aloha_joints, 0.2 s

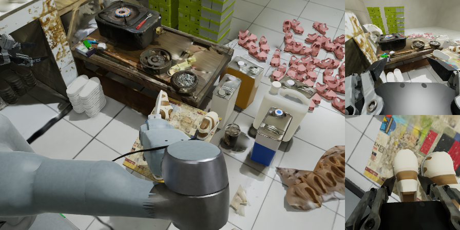R joints 52 29 -120 116 96 -32 9, 384 -246 36, 20 18 -96, 65 -76 0, 62. L joints 99 -63 -73 -135 -37 36 26, 418 335 276, 93 -24 -28, -26 -97 -2, 101. Camera 5 -572 927, 52 35 -78, 56 -83 0
[1.725, -1.100, -1.275, -2.348, -0.644, 0.623, 0.462, 1.00, 0.908, 0.508, -2.102, 2.030, 1.667, -0.567, 0.160, 0.61]

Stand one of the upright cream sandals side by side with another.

[1.725, -1.100, -1.275, -2.348, -0.644, 0.623, 0.462, 1.00, 0.909, 0.508, -2.102, 2.029, 1.668, -0.565, 0.160, 0.74]
